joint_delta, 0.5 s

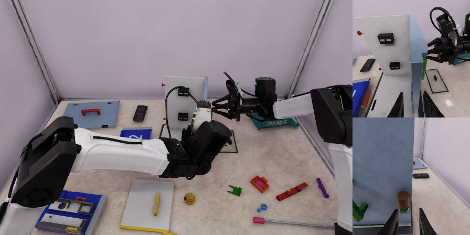R joints 11 129 85 22 -67 -23, 496 -144 146, 18 97 -15, 98 -18 3, 29. L joints -69 124 94 1 -57 -24, 332 -70 192, 95 -15 -27, -16 -99 -1, 29. Camera -174 19 664, 76 -2 -65, -2 -100 0

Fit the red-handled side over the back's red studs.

R491475473490475488501 L500500500515500500501
